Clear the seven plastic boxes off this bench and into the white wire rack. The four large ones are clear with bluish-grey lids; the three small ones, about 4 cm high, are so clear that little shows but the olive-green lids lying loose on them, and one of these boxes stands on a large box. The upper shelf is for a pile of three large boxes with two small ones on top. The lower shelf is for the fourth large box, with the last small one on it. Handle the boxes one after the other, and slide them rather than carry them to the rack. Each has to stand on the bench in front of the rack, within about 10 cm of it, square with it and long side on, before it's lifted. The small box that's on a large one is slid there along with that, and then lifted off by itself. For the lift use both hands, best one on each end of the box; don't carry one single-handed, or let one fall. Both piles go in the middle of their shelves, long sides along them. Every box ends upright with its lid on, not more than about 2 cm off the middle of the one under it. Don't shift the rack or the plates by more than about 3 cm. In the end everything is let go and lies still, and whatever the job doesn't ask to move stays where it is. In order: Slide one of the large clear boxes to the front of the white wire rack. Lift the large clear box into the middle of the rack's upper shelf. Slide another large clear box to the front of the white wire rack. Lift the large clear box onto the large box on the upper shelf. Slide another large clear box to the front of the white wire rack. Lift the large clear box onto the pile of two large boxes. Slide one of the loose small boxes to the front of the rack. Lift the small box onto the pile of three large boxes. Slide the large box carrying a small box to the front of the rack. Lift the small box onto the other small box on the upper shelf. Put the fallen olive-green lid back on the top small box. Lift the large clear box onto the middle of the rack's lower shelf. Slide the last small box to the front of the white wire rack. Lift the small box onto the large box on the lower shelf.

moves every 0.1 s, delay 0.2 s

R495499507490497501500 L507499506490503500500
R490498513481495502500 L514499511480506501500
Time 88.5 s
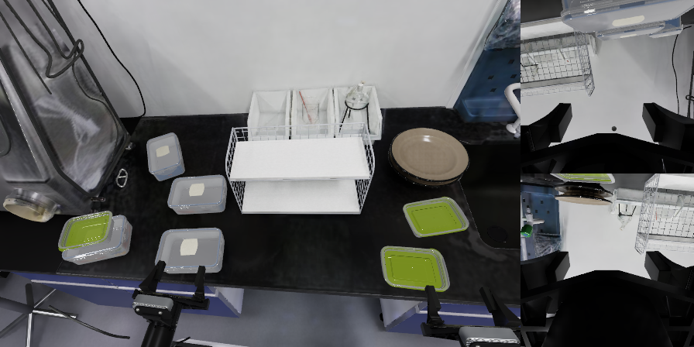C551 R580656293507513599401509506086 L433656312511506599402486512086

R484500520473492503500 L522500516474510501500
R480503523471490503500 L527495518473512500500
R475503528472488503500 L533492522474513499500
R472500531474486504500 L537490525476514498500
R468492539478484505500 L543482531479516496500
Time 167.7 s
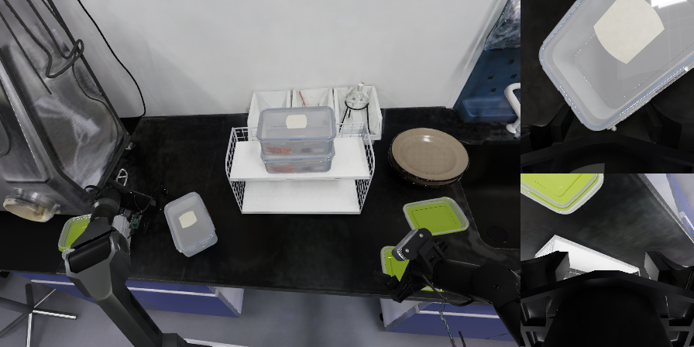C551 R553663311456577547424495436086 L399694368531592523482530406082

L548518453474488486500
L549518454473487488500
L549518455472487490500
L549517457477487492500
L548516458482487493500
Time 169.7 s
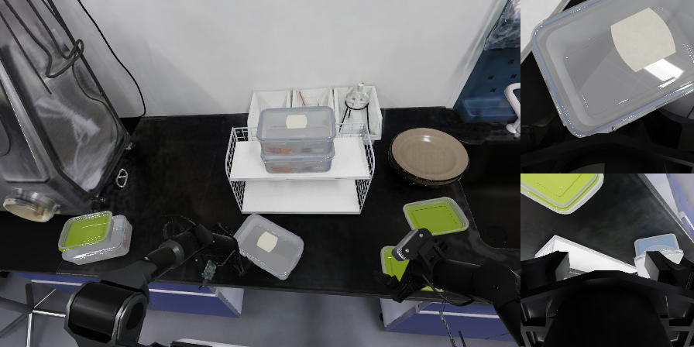C551 R553663311456577547424495436086 L464698333534592521551501414082

R490498512499500497500 L504519481491498503500
R472502522497501494500 L496519480491500503500
R457507530496501492500 L490518478491501503500
R443515523498502492500 L485504482500509504500
R435520514500503492500 L482491488508517504500
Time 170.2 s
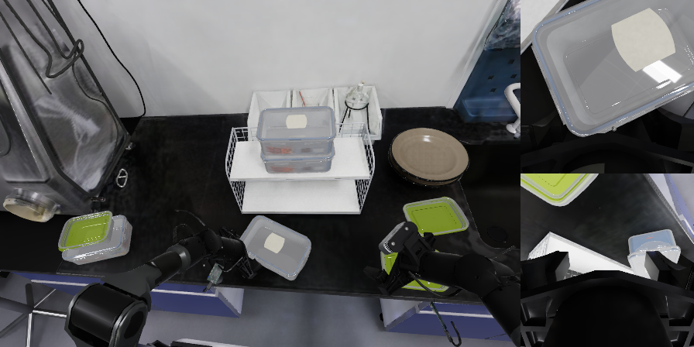C551 R545664316459581542425497434086 L466698331534592522554501416082

R427516503505502497500 L484492490513533509500
R422509499509501502500 L488501488515546513500
R430505497509502506500 L491508486515554517500
R440503496506502508500 L493510486517557518500
R458502496504502508500 L494510487518557517500
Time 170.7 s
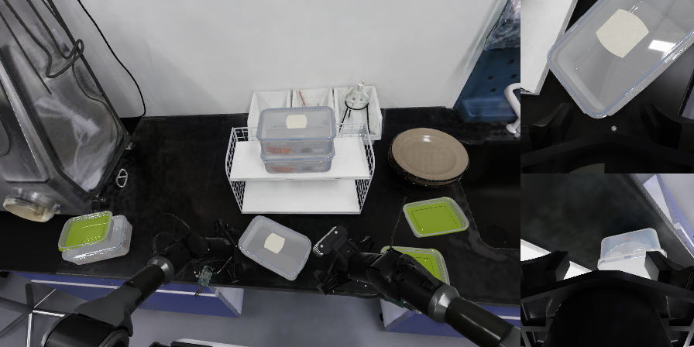C551 R513676315466585541423500436086 L461688332537587533503534406082

R470501498503502506500 L494509488519556517500
R482495501504500505500 L495508487519556516500
R489489504505499504500 L495508487520556516500
R493485506506497503500 L495507488521555516500
R494485506507497503500 L496507489522555515500
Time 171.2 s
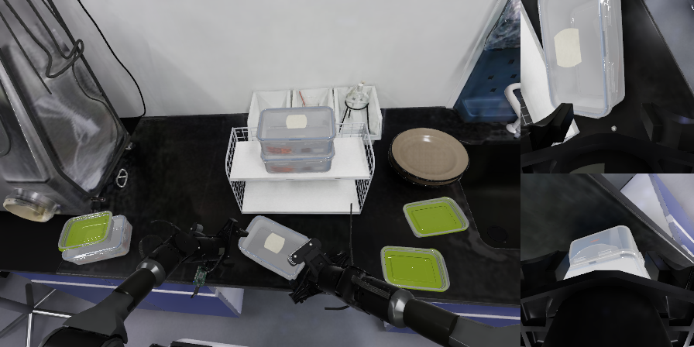C551 R506681313465585540419495441086 L459684333542584536437555445082

R494486506507497503500 L496507489523554515500
R495486505506497503500 L496507490524554515500
R496487504505497502500 L496507490525553514500
R497489503504498502500 L496508490525553514500
R498492502503498501500 L495506492527553515500
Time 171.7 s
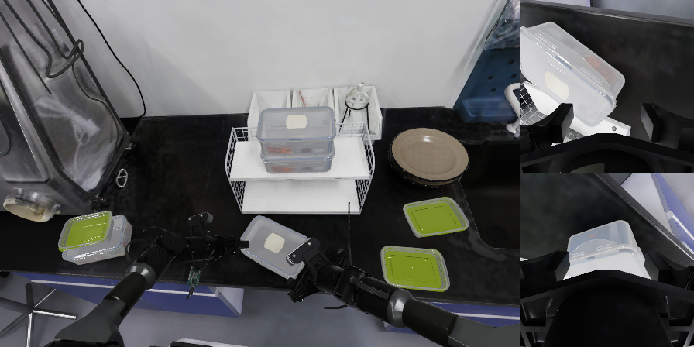C551 R505680314464583542420495440086 L458679333549578538413541528082

R499495501 L493505495529552516500
R499497501 L491505498530552517504
L491505501531551518500
L496508498518535511500
L502510495505519503500
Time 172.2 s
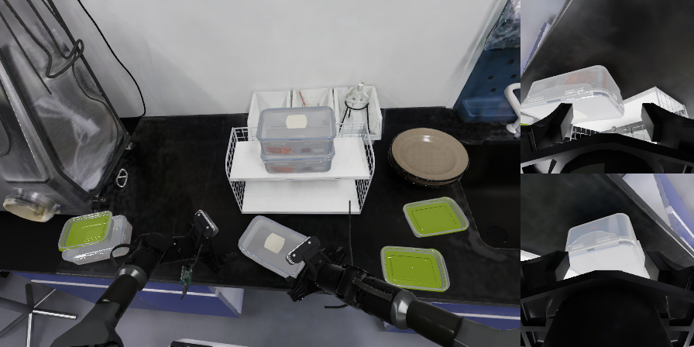C551 R504678315462582544421497438086 L453676334554574540453487588084

L506512493495507497500
L507513492491503495500
L507513492490502495500
L507513492490501495500
L506512493492501495500
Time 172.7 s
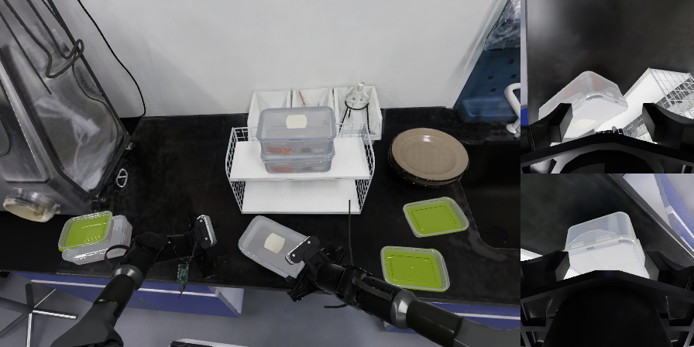C551 R504677315462582544421497438086 L453676333555574539469475592084

L504508495494500497500
L502505496496500498500
L501504497
L500503498
L500502498
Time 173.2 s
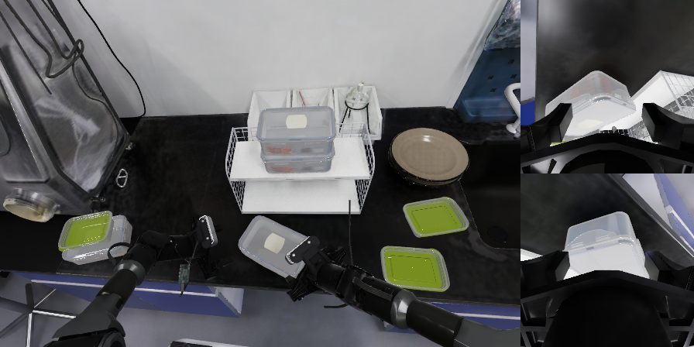C551 R504677315462582544421496438086 L454678332558574534469481593084

hold
hold
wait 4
R498507492501503498500 L506509501495506503500
R495514485503506495500 L511518502489513506500
R497521486505510494500 L515521508488517509500
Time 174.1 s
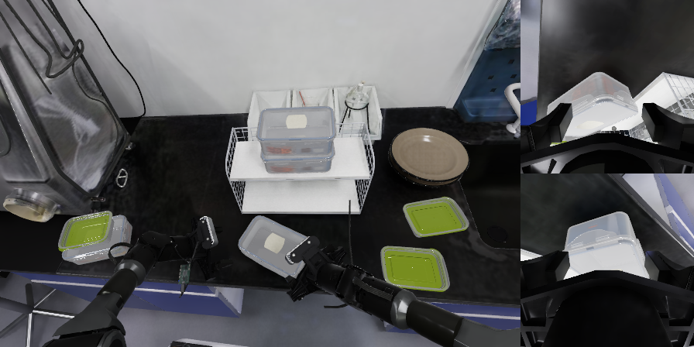C551 R503677313463581545421497439086 L455680332558576529472485595084

R503528492507512493500 L515519512489518510500
R509528506510514495500 L514514513493516510500
R512525516512516498500 L512510513496513509500
R511518523513516501500 L510506510499509506500
R509513525513515503500 L510503508500507503500
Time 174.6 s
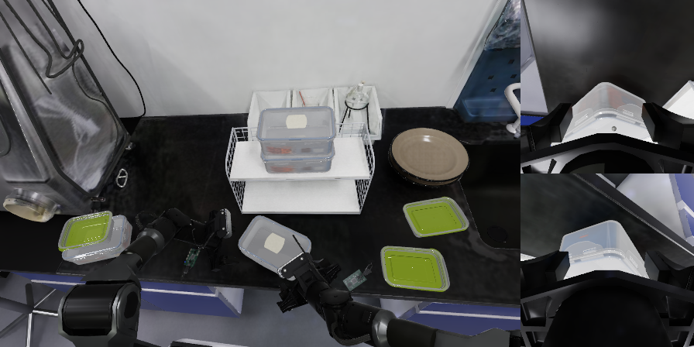C551 R500685313470576558412502452086 L461688336553585506493497600084

R506506523510512500500 L511500504501505502500
R504501520507509497500 L513497502502505501500
R503497518507506495500 L512496500503504501500
R504495516507505495500 L510496499503503501500
R506496515506504495500 L508496498503502501500
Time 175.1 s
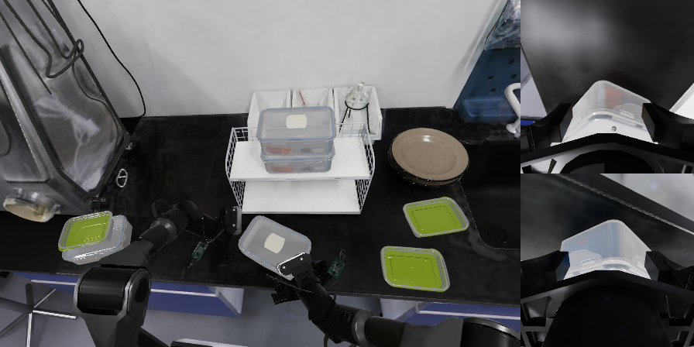C551 R497688317471572563408498460086 L465690337552585502499499600084

R506495514506504494500 L508496498
R504493512507502495500 L509495493501503500500
R500492510507499496500 L512494487498505498500
R501491510507497496500 L515493483497506497500
R501490511507495496500 L518493481497506496500
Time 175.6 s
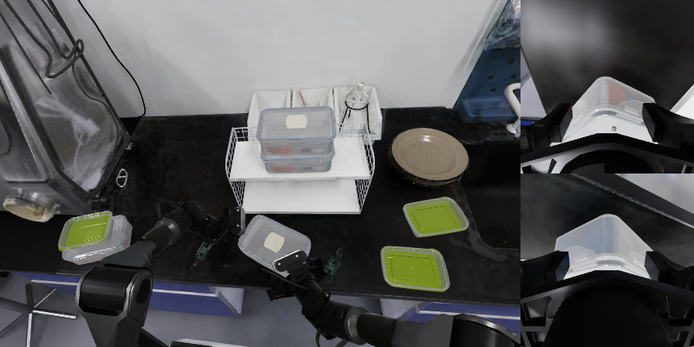C551 R496688318472572563408499461086 L466690337552586503497499600085

R508493513505492496500 L524493481497503494500
R515495513502488495500 L529494482498500493500
R514496510498485495500 L532494482499499493500
R510497506494484496500 L532493482499499493500
R504494504495486498500 L530492483500501493500
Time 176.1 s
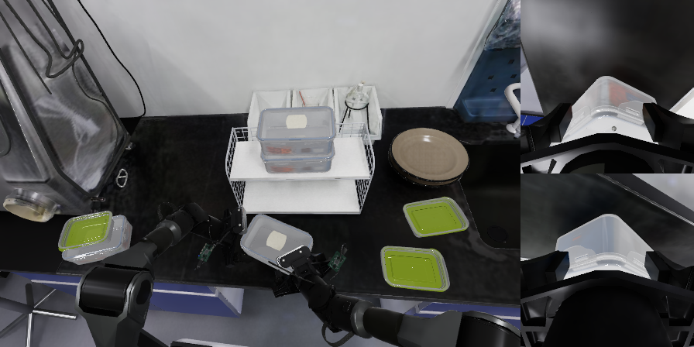C551 R500688321469574560411499455086 L470690337554584506488500599085

R498492504496487500500 L528492484500502494500
R498488509499488501500 L527492486501502494500
R499483513501489502500 L526492488502501495500
R504484517504489502500 L529492487502500494500
R508484519506489502500 L531492487502498494500
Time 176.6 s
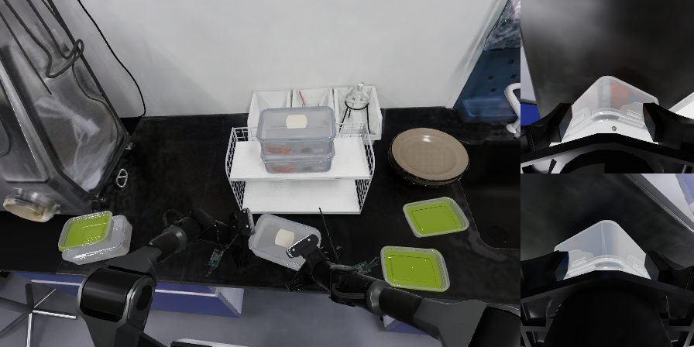C551 R506690323468582547416498446086 L476691336558581511479501598085

R512486519506489501500 L532491487502498493500
R514489518506489501500 L533491487502498493500
R513492512504489502500 L532490488503499493500
R512495506503489502500 L531490488503500494500
R507497499502489504500 L529489488504502494500
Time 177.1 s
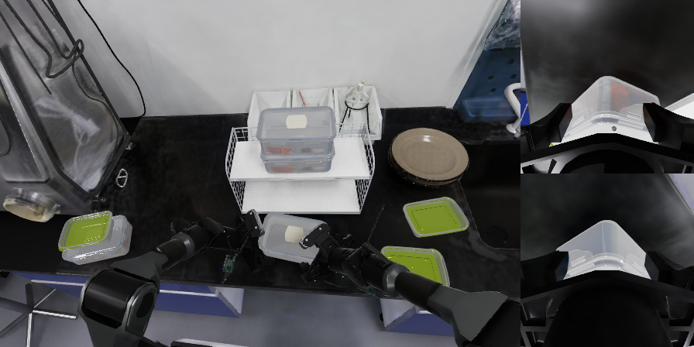C551 R516690328463584541423497436086 L484691336561576521465502594085

R502499493500488505500 L528488488504503495500
R495498489500487508500 L527488488504504495500
R490497485499486511500 L527487487504505495500
R484492486502484515500 L528486487505506494500
R479487488505483519500 L529486487505506494500
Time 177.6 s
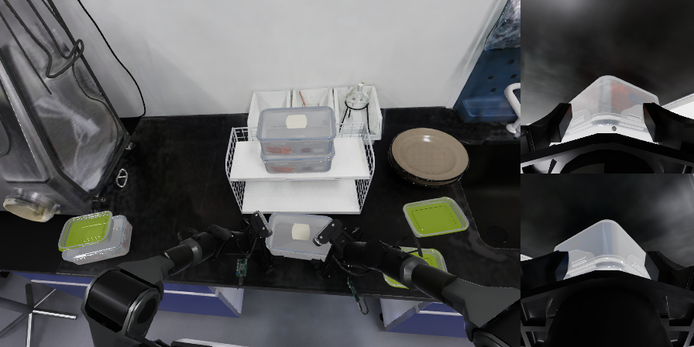C551 R521690330455579541430496429086 L489691336561574528456502590086

R481485490504483518500 L533484487505506493500
R482484491503483517500 L536483487506505492500
R486490493501487511500 L527486492506504495500
R489496493500491506500 L516490498505503498500
R492499496500495503500 L507494502504502500500
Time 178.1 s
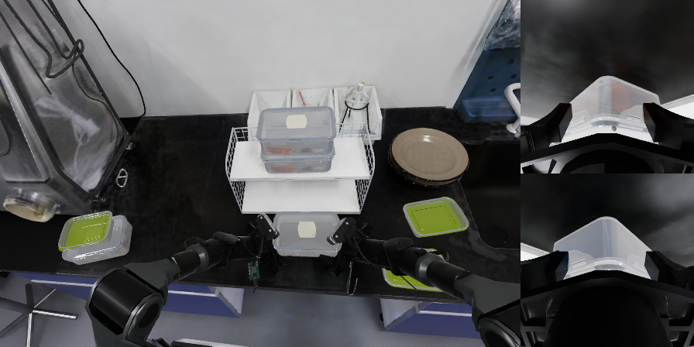C551 R527689333448574543435498424086 L494691336562571534450502586086

R499502500500499500500 L501497506504500502500
R497501499 L501496505504501501500
R493500496498498503500 L502493505504501501500
R489499493497496505500 L504491503504503500500
R488499492497496506500 L504491502504503500500
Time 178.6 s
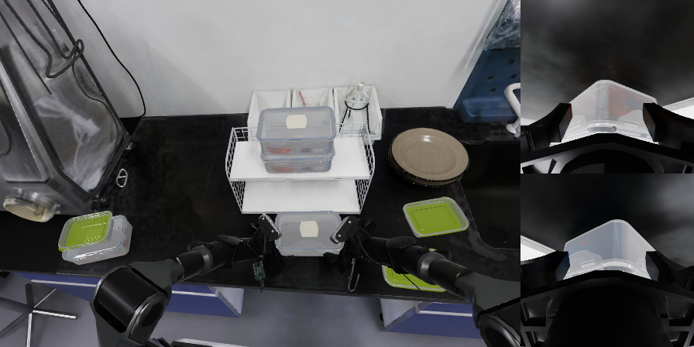C551 R530690335453575546434504425086 L494693336560572536447502585086

R488499492497497506500 L504491502504504500500
R487499491497497506500 L504490502504504500500
R488499492497497506500 L504491502504503500500
R490500493497497506500 L503492501503502500500
R492500494498498504500 L502494500
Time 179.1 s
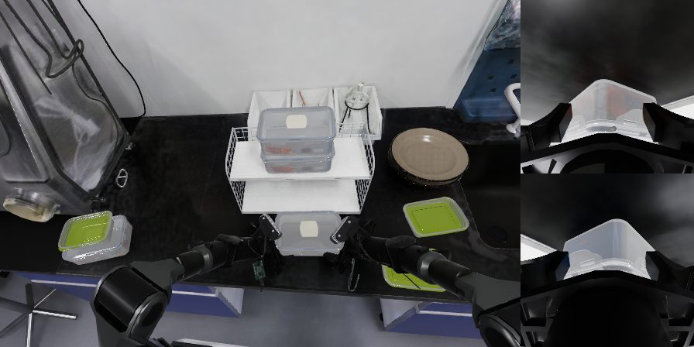C551 R528690335450574545435502424086 L494692337560571536449500586086

R496500496 L501495501
R498500497 L501497500
R498500497 L501498500
R498500498 L501498500
R499500498
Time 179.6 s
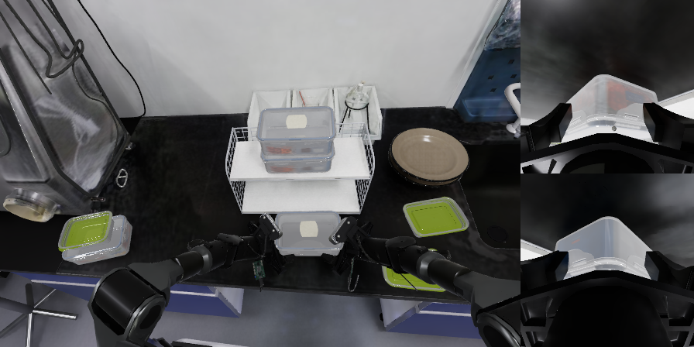C551 R527690334448574543435500424086 L494691337560571536449499586086

R499500498
hold
hold
hold
R500492500500501500500 L500492501501499500500
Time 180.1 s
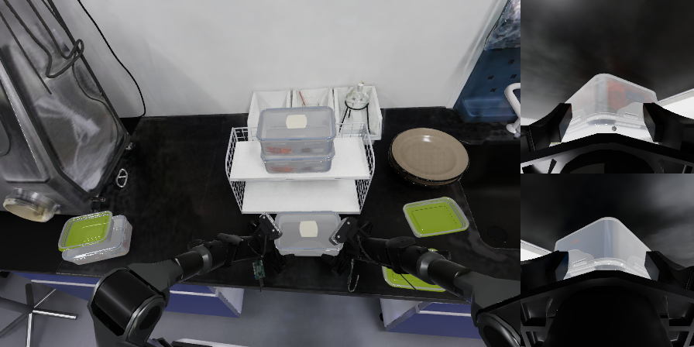C551 R527690334448574543435499424086 L494691337560571537449498586086

R502484502501502500500 L498485503501498500500
R503474503501503501500 L497475505502496498500
R503465505503503502500 L495470506502495497500
R503455507505504506500 L495463506502495495500
R503448509506505508500 L495458505501494492500
R503442510507505510500 L495453505501494489500
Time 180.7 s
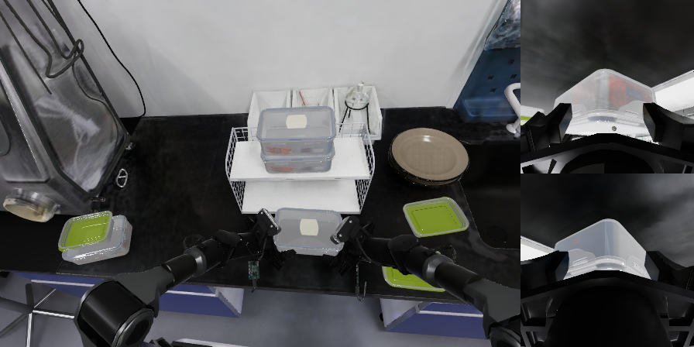C551 R527683331446573542435495425086 L494681338561568540447498585086

R503440512506506512500 L496451506501495488500
R503438513506506513500 L496449508501495488500
R504437513506506513500 L497448509500495487500
R504436513506506513500 L497448509500495487500
R503436514506506514500 L498448509500495486500
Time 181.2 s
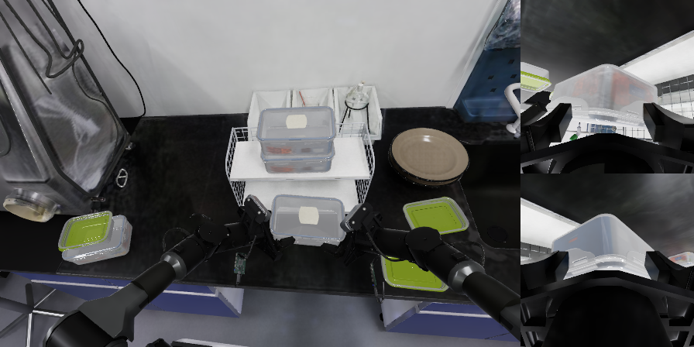C551 R527660332435560547434486426086 L494658338572555543445508583086

R503435514507505514500 L498447509500495486500
R503434514507505514500 L498446510500495485500
R503432513506505515500 L498445509499495485500
R504431513506506516500 L498445509499496485500
R504431512506506516500 L498444509499496484500
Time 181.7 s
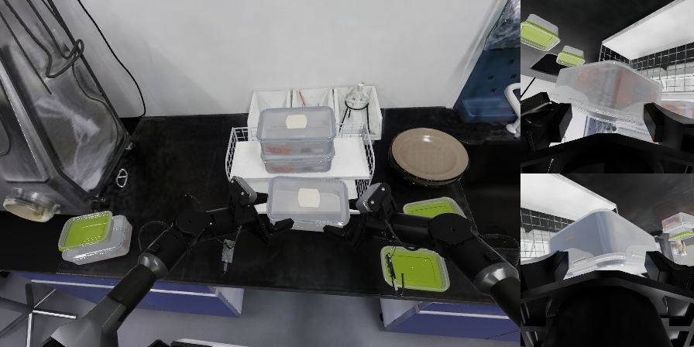C551 R527641333427548549436479426086 L494638338579543543446516583086

R504431512506506517500 L498444510500496484500
R504429511506506518500 L498443510499496483500
R505428511506505518500 L498442510499496482500
R505427511506505518500 L498441510499496482500
R505427510506505519500 L497440510499496482500
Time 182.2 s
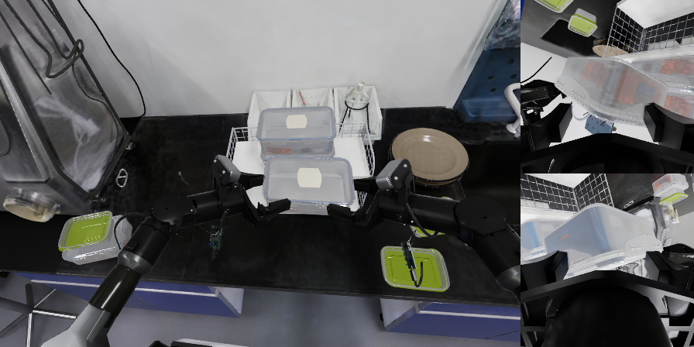C551 R528620333421534550440471425086 L494617338586530542451524584086

R506427510506506519500 L497439511498496482500
R507427509505506519500 L496439511498496481500
R507428515505506519500 L496442518498497481500
R506430520505505519500 L495445525498497481500
R503445532504504514500 L496458536498497486500
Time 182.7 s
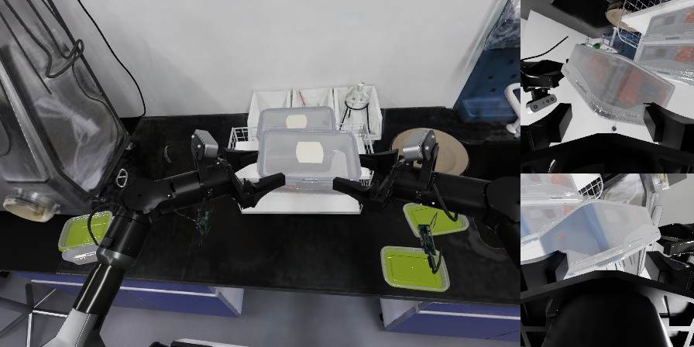C551 R528597333416518551446465423086 L493594337590515541456530585086

R500460541503504510500 L497470543499498491500
R498475547503505506500 L498484548499498495500
R496484548503505503500 L498494550499498498500
R494488548503505502500 L498500551499498499500
R493488548503505502500 L498501551500498499500
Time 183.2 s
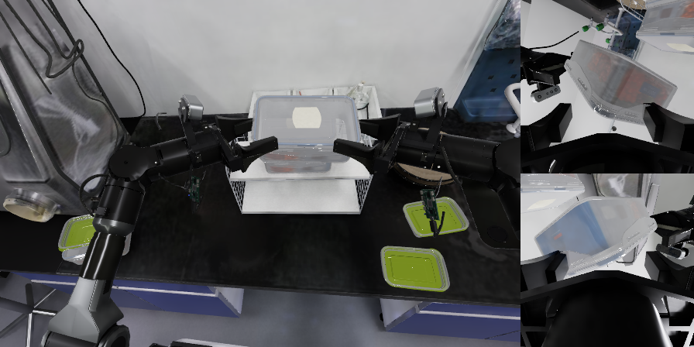C551 R528587345415514550448465422086 L491585348591512540459529586086

R494488547504505503500 L498502551500497498500
R494487545504505503500 L497502550500497498500
R495482530505505505500 L498497536500497496500
R497476516506505506500 L500492522500497494500
R498470506507505507500 L501487512501497492500
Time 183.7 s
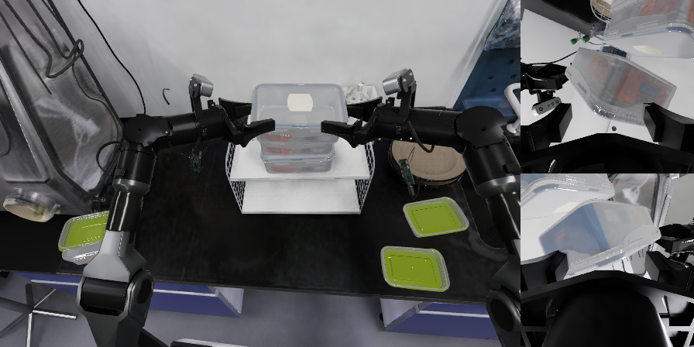C551 R526595363416522549446466423086 L490591365590522538457526586086

R499465503508505508500 L501483508502496491500
R499465503508505509500 L501483508502496491500
R499466504507505509500 L501483508502496490500
R499469504507505508500 L501484507502497491500
R500475503505505507500 L501488505502498493500
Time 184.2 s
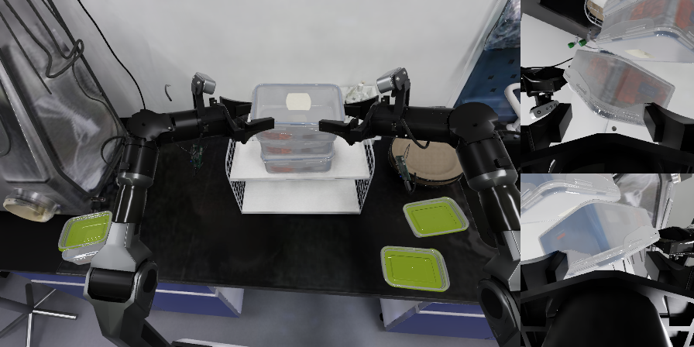C551 R526592363416519550446467423086 L490590367590520540456527586086

R500484503503504505500 L501492502501499496500
R501491501502503502500 L501497500
R501496501
L501500498
L501500498
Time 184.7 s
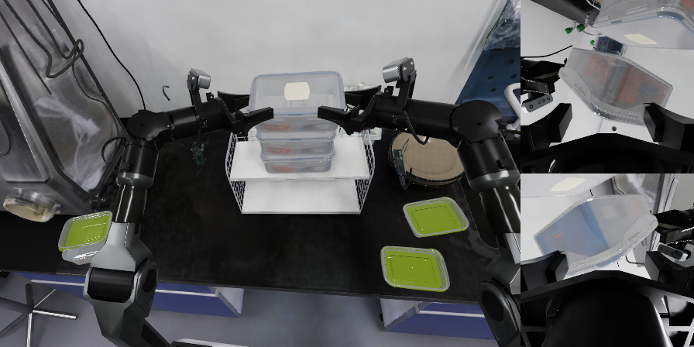C551 R525587364417513554445467423086 L490588369590514542456528585086

L501500498
L501500498
L501500498
L501500498
L501500498
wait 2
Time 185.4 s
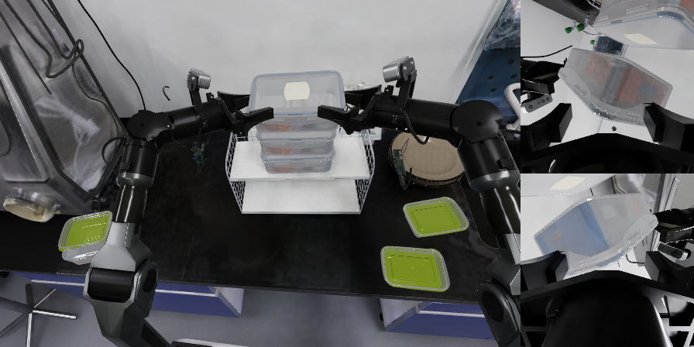C551 R525587364417513554444467424086 L490588369590514542456528585086

R499506511 L501507509
R498511521501501500500 L502513519501500501500
R497520523 L502520521
R496528521 L502526520
R494528513499498500500 L501524514500501500500
R493527507499497500500 L501522509
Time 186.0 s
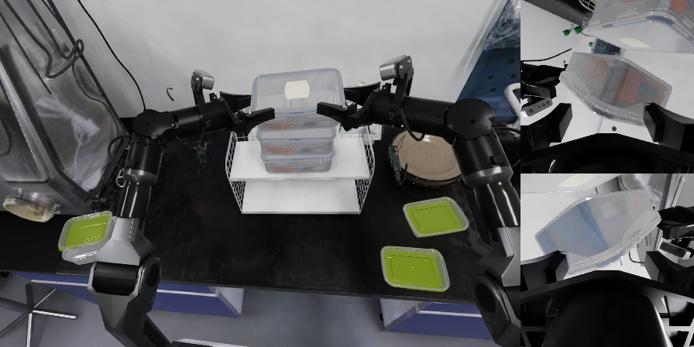C551 R526590370419513557442470424086 L490593373590516542456527585086

R493525501499496500500 L501519504500502500500
R492523498498496500500 L501517501
R492519495498495500500 L501513498
R492515493499495500500 L502509497
R495510496500497501500 L500505500501501499500
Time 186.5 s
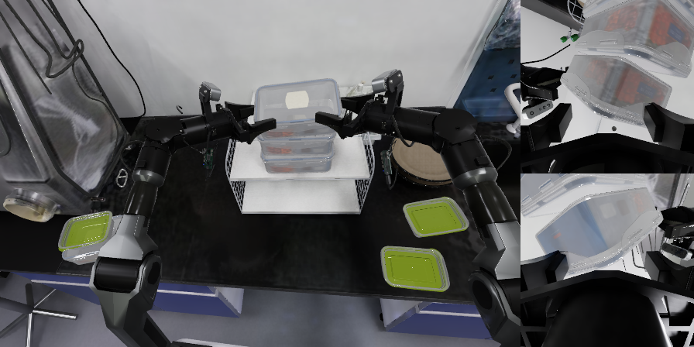C551 R526599373419514557442470424086 L490601376590517541456527585086

R498507499500499501500 L498505504500499499500
R503508503499501502500 L494506509500496499500
R507509507499503502500 L490507515500494499500
R507508505 L490506513500495500500
R507508503 L490505510500496500500
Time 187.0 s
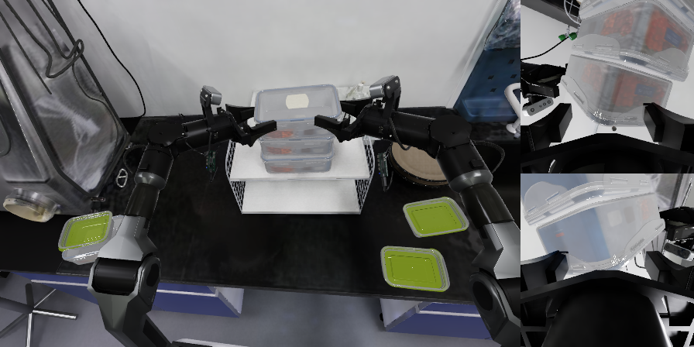C551 R526601374420511559441470425086 L490602377589514543455527585086

R507508502 L490505509500496501500
R507508501 L491505508500497501500
R506508501 L491504508499497501500
R506508501 L491504507499497501500
R505507501 L491504507
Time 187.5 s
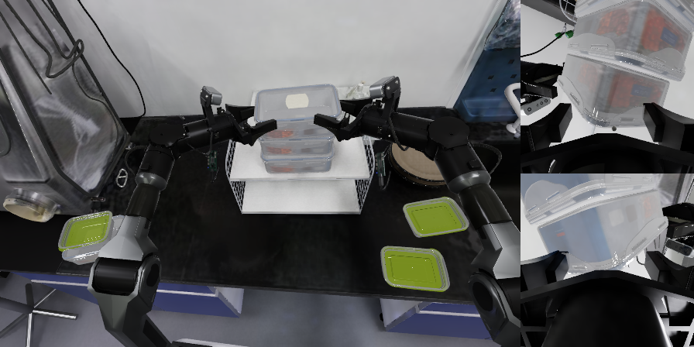C551 R526601374420511559441469425086 L490603377589514544454526585086

R504505501 L493504506
R504503500 L495504504
R502503500 L497503503
R501502500 L499503502
L500502501
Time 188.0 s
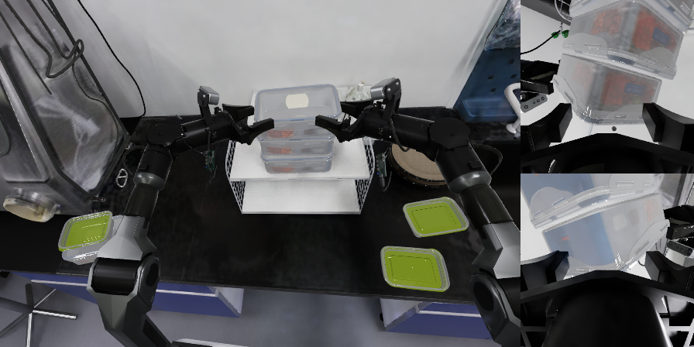C551 R527602375420512559440469426086 L488603379588514546452526584086

hold
hold
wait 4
R503500493499498500500 L496501494500502499500
R507500486499496500500 L493500487499504499500
R509500479498495500500 L493499479499505499500
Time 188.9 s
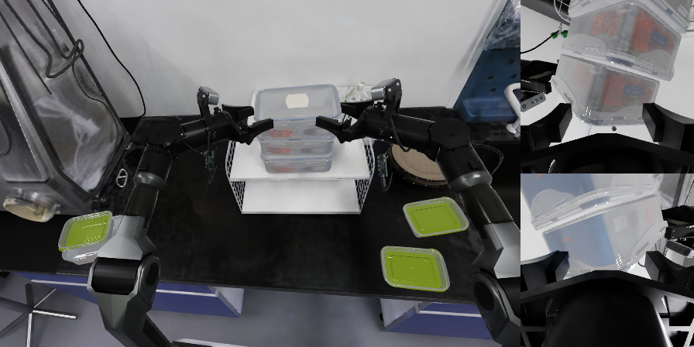C551 R528603374419512558441468425086 L488605379588515546452528583086

R509498475499495501500 L493493472500506499500
R505499469499495501500 L498489464501506499500
R503500464499496501500 L503490458501506499500
R514504466497500500500 L501504452497505499500
R526508469496503500500 L498518449492504499500
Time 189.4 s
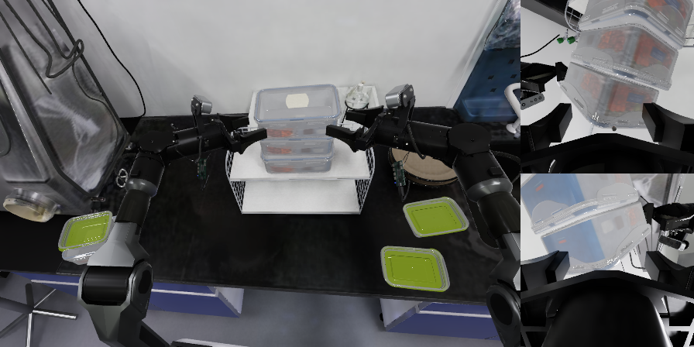C551 R532603363417514554445466424086 L484606369589518542454530584086

R543524473490509501500 L491537448486502499500
R552539474485512503500 L485551450481500499500
R555551474472517506493 L481560453483497505500
R555556474462521509493 L480563454487496511500
R555559472455525513490 L478566456494497521500
